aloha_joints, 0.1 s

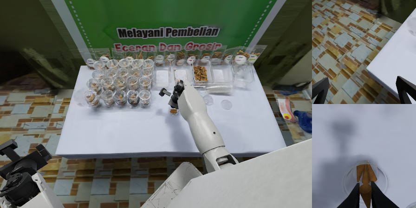R joints 1 6 -27 90 78 -41 76, 447 -382 81, 17 5 -98, 34 -94 1, 15. L joints -3 11 0 -109 1 54 1, 603 281 308, 79 6 -61, -3 -99 -14, 89. Torso joints -532. Base. Head -43 60. Camera 183 3 912, 36 -33 -87, -68 -73 -1
[-0.052, 0.186, -0.003, -1.905, 0.026, 0.939, 0.018, 0.99, 0.024, 0.096, -0.471, 1.578, 1.366, -0.723, 1.327, 0.16, -0.532, 0.000, 0.000, 0.000, -0.752, 1.052]

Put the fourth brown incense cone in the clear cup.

[-0.052, 0.186, -0.003, -1.905, 0.026, 0.939, 0.018, 0.99, 0.024, 0.096, -0.485, 1.553, 1.347, -0.710, 1.298, 0.11, -0.532, 0.000, 0.000, 0.000, -0.751, 1.053]
